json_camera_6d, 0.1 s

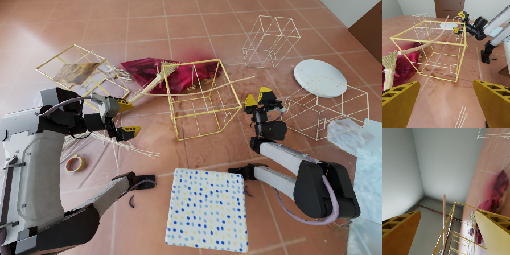R 302 -157 501, -14 -99 1, 1 1 100, 93. L -215 -39 407, 81 -20 55, 43 84 -33, 94. Camera 675, 3 -36 -93
{"right": {"position": [0.302, -0.157, 0.501], "rotation": [0.990, -0.143, -0.004, 0.006, 0.011, 1.000], "gripper": 0.093}, "left": {"position": [-0.215, -0.039, 0.407], "rotation": [0.392, -0.507, -0.768, 0.431, 0.838, -0.334], "gripper": 0.094}}

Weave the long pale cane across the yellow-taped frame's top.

{"right": {"position": [0.311, -0.154, 0.497], "rotation": [0.990, -0.138, 0.007, -0.007, -0.001, 1.000], "gripper": 0.094}, "left": {"position": [-0.215, -0.039, 0.407], "rotation": [0.394, -0.507, -0.767, 0.431, 0.839, -0.332], "gripper": 0.094}}
